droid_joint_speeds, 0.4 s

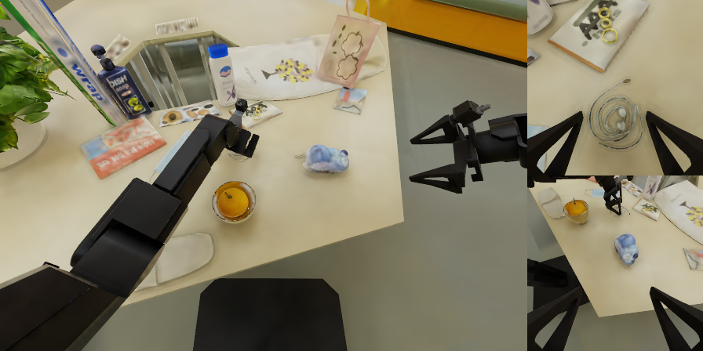R joints -30 70 44 -95 -58 50 27, 475 -296 182, 25 67 -70, 94 -34 0, 99. L joints 27 -10 -29 72 21 -1 -62, 644 99 24, 46 -21 -86, -42 -91 0, 92. Torso joints 52. Base. Camera 219 23 549, 50 0 -86, 0 -100 0

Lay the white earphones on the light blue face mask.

[0.00, 0.00, 0.00, 0.00, 0.00, 0.00, 0.00, 0.00, -0.01, 0.00, 0.00, -0.08, 0.00, -0.02, 0.08, 0.07, 0.000, 0.000, 0.000, 0.000]
